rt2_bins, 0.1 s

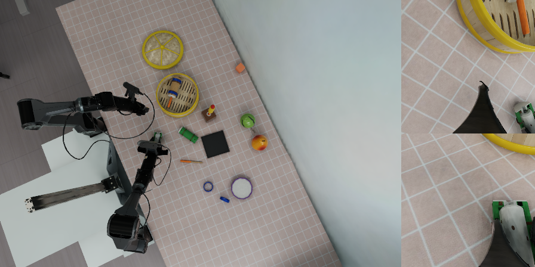R 251 103 36, 40 66 -64, 86 -52 0, 31. L 266 257 129, 42 -7 -91, 52 -80 30, 48. Camera 407 -88 1199, 5 11 -99, 91 -42 0

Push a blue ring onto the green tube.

0 128 128 128 128 128 128 175 128 128 128 128 128 128 130
